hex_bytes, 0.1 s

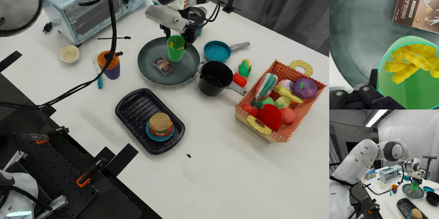R 42 590 587, 0 100 -3, -82 2 58, 77. Camera 691, -1 89 46, 100 1 0

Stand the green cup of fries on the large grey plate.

8018047FA800800800943
